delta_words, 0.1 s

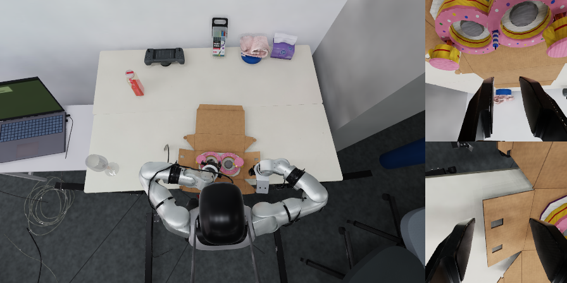R 198 948 157, -1 100 -1, -100 -1 6, 53. L 13 896 198, 22 78 59, -94 0 35, 25. Camera 1016, 0 95 31, 100 0 0

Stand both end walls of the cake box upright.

R right 1 down 2 tipaway 1 ccw 1 tipright 1 close 1 L left 35 up 13 near 13 tipnear 10 ccw 4 tipleft 2 open 27
